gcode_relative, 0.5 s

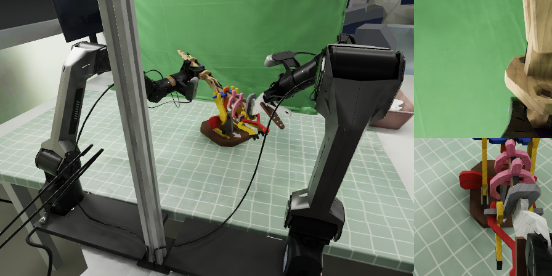R 358 -167 214, 45 60 -66, 81 -59 0, 8. L 554 112 196, 86 -51 6, 21 24 -95, 22. Camera -390 -207 531, 81 25 -54, 29 -96 0

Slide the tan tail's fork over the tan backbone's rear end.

T1 G91 G1 X0.0 Y0.0 Z0.0 A0.0 B0.0 C0.0 S4.6
T2 G91 G1 X0.0 Y0.0 Z-0.1 A0.0 B0.0 C0.0 S0.0
